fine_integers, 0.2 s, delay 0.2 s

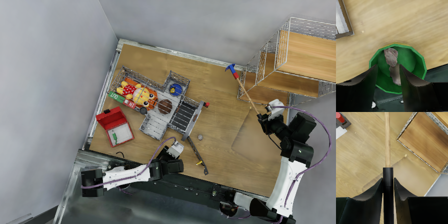R 403 -296 274, 62 37 -69, 62 -77 13, 18. L 130 88 65, 45 -15 -88, -39 -92 -4, 39. Camera 172 93 1117, 19 4 -98, 23 -97 0
40348,-29612,27417,-25881,-9877,-11568,1807,13025,8809,6503,29286,-6186,7455,3850

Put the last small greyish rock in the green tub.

40332,-29634,27388,-25902,-9870,-11540,0,16372,4540,12540,29533,-6597,6096,4686
